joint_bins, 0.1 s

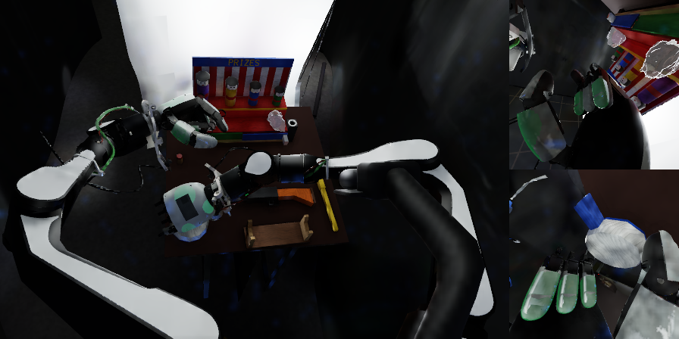R joints -18 -98 67 -115 27 5, 303 164 55, -32 -3 -95, 28 -96 -7, 85, tips 41 128 71, 44 16 78, 21 76 6, 35 73 -11, 48 72 -25. L joints 36 -70 101 49 -58 -68, 448 85 191, -52 -80 30, 82 -57 -10, 34, tips 31 -100 73, 31 -40 76, 20 -73 13, 36 -71 1, 49 -73 -16. Camera -34 159 800, 52 -20 -83, -16 -98 13

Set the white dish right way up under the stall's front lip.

124 137 126 151 137 90 112 128 128 128 128 128 128 128 128 128 128 128 128 128 128 128 144 128 127 116 123 119 86 128 128 128 128 128 128 128 128 128 128 128 128 128 128 128
